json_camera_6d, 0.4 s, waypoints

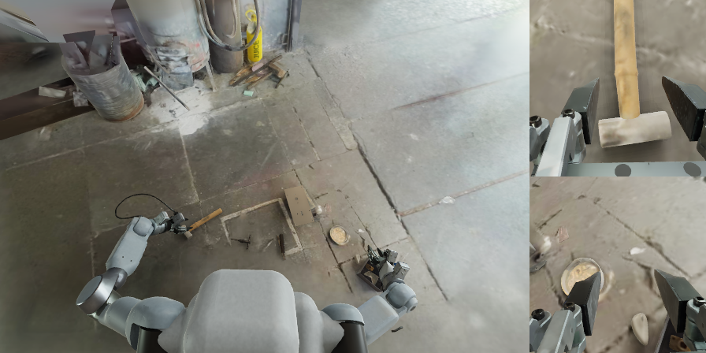R 508 335 1257, 3 -36 93, 95 31 9, 47. L -398 249 1416, 47 9 88, 55 74 -37, 52. Camera 1462, -1 -44 -90
{"right": {"position": [0.508, 0.335, 1.257], "rotation": [0.319, -0.881, -0.349, 0.947, 0.307, 0.092], "gripper": 0.047}, "left": {"position": [-0.398, 0.249, 1.416], "rotation": [0.689, -0.661, -0.297, 0.555, 0.745, -0.371], "gripper": 0.052}}

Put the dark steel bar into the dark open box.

{"right": {"position": [0.361, 0.422, 1.272], "rotation": [0.498, -0.852, -0.158, 0.813, 0.396, 0.427], "gripper": 0.046}, "left": {"position": [-0.398, 0.248, 1.415], "rotation": [0.689, -0.661, -0.297, 0.554, 0.745, -0.372], "gripper": 0.053}}
